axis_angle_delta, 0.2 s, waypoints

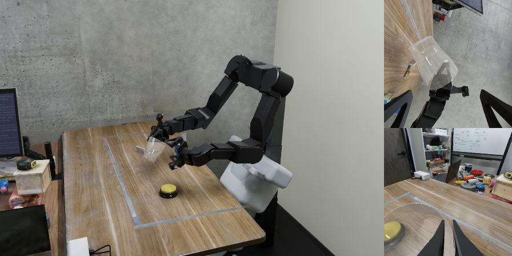R 612 32 193, 82 57 -12, 57 -82 2, 11. L 554 174 191, 53 -85 -3, 29 15 94, 92. Camera 1006 1678 870, -33 -88 -34, -94 35 0

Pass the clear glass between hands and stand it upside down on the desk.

right position: -2.7 -1.3 3.2; rotation: 0.61 -0.79 0.00 15.2; gripper: 0.0
left position: -0.1 -2.3 -0.2; rotation: -0.74 0.67 0.01 9.0; gripper: 9.2
